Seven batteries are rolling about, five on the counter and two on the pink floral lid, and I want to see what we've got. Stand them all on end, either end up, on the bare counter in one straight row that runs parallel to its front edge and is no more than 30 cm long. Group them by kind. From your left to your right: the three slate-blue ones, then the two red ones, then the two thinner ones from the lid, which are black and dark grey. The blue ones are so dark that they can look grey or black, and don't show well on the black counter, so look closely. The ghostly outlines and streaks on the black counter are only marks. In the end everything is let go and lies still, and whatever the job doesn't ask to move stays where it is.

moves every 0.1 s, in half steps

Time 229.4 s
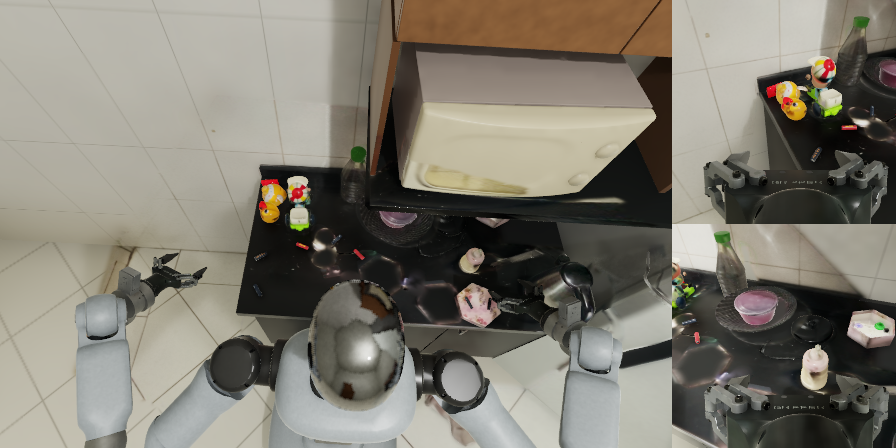C561 R625753348472561574594503533102e615714208 L397749362536557574590499457102e392718220

L508518509500502500486
L517536517500506500485
L536570534500520500475e454466538
L546598547500534500482e429460571
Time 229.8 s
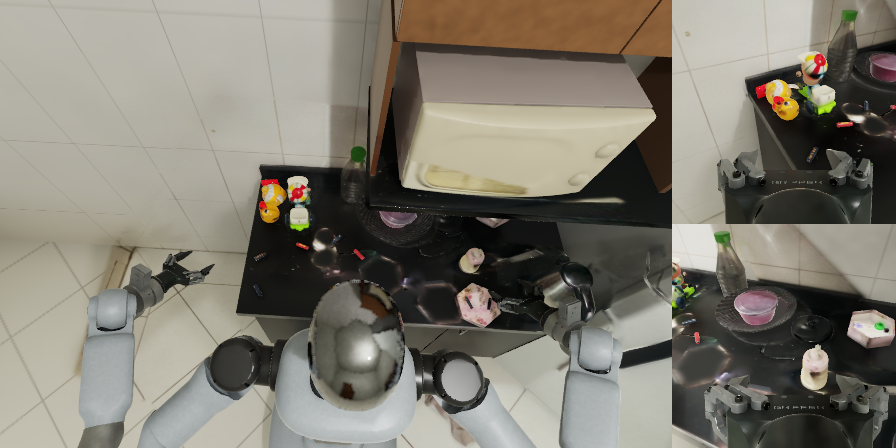C561 R625753348472561574594503533102e615714208 L403759367543556570585500447080e386716226

L548618547496538501475
L544618547498538500483
L547614549498538498475
L542618548496538501482
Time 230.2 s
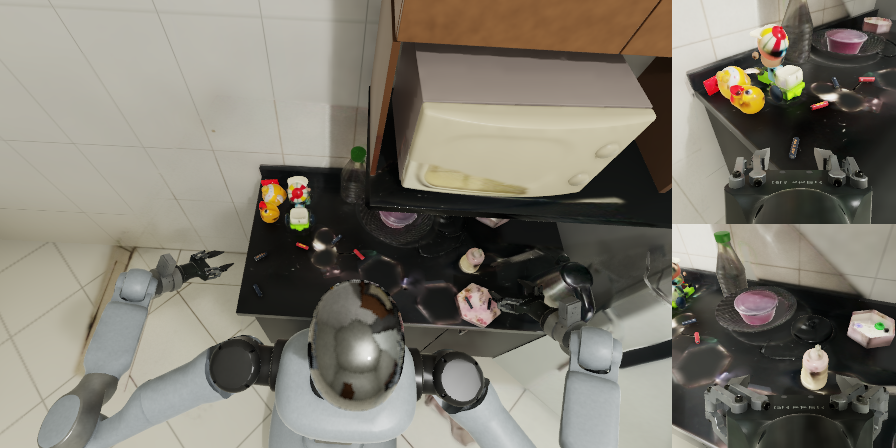C561 R625753348472561574594503533102e615714208 L415782377562556554566500425051e371711250

L538612544498534502474
L533606539498530502482
L518580525496518503489
L505556517496506503500
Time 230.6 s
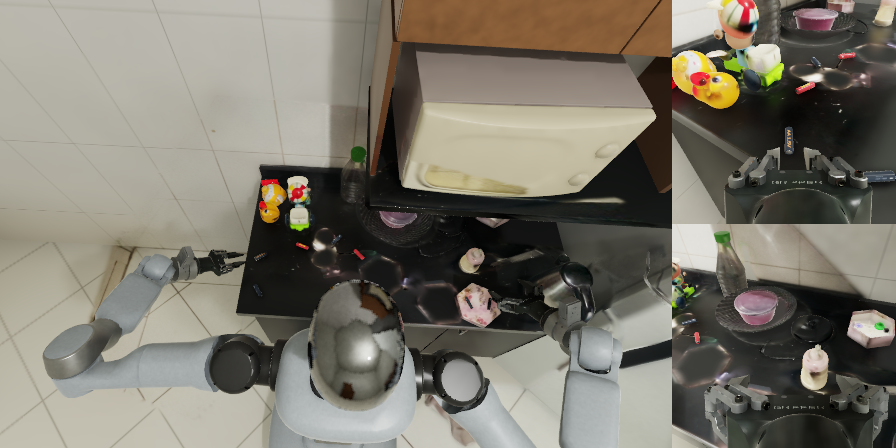C561 R625753348472561574594503533102e615714208 L422800385571557542551500414030e364704279

L501528506
L498512498
L496504499
hold
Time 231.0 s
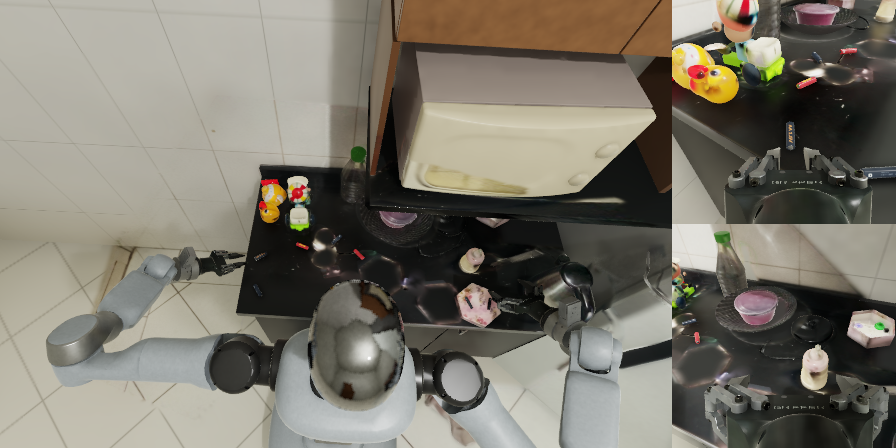C561 R625753348472561574594503533102e615714208 L422802385571557541550500414029e364702283

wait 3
L518514511
L536526522
L544532521500504500500
L541534517
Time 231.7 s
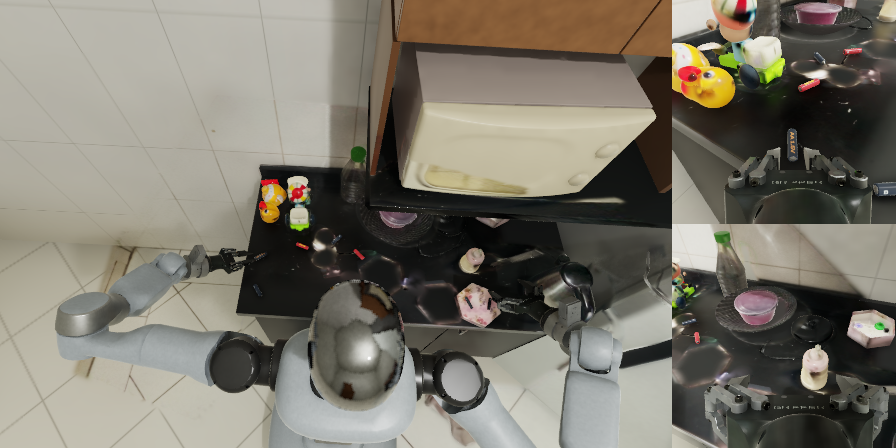C561 R625753348472561574594503533102e615714208 L429807390571557541550500413029e366697297

L528530511
L522522509
L511514506
L509506503
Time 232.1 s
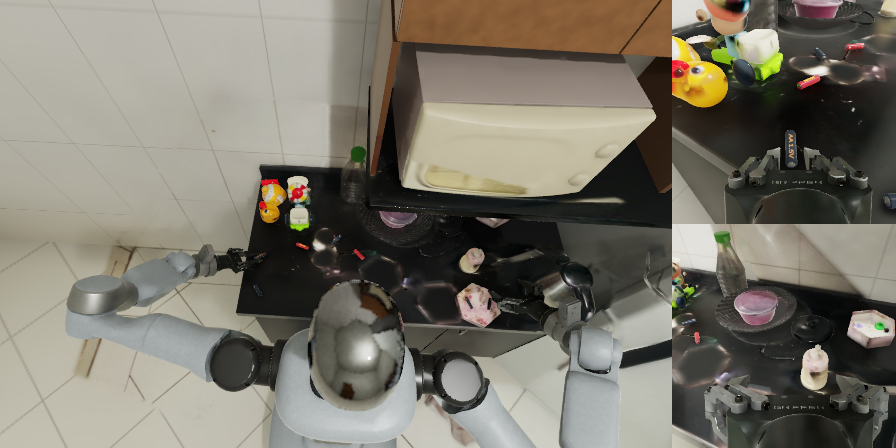C561 R625753348472561574594503533102e615714208 L433811391571557541550500413029e368695306

L503502504500500502471
L505500503500500500471
L505498503500502500483
L502498502500502500489
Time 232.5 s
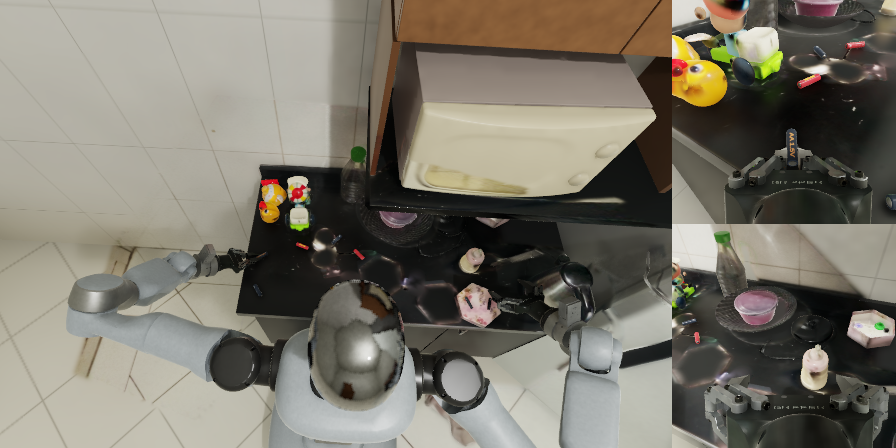C561 R625753348472561574594503533102e615714208 L434811392571558540549500413013e368695306

L500478502500500500489
L502458502500500500489
L505466505
L507484505
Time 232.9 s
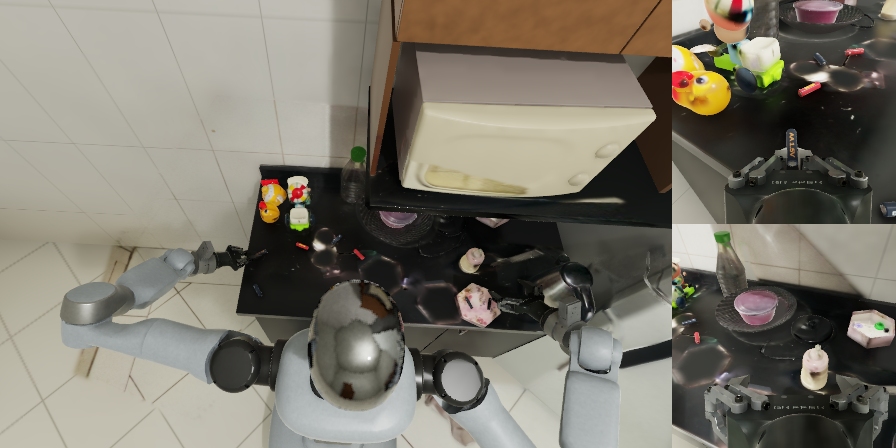C561 R625753348472561574594503533102e615714208 L433807392571558540550500413013e366696301

L504496499
L502496500
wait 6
L519486495505506505490
L536474488510514511490
